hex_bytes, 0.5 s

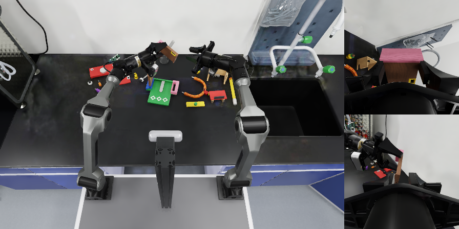R 92 671 696, -78 27 57, 52 -23 82, 28. L -32 718 768, 81 5 58, 22 -95 -22, 64. Camera 1038, 2 87 50, 100 -2 0

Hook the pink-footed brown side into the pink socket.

7F37DE8BB81582C90BADB7FB8028047FE7F8806BDE
